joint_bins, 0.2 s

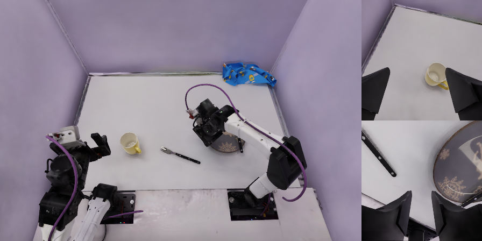R joints 36 90 70 -56 -1 -4, 239 -127 109, 20 16 -97, 66 -75 1, 35. L joints -12 16 51 -48 -18 -11, 164 326 292, 97 13 -21, 16 -98 13, 91. Camera -152 15 936, 52 -2 -85, -2 -100 1

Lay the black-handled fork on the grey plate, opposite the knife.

159 144 141 130 125 117 111 128 128 128 128 128 128 253
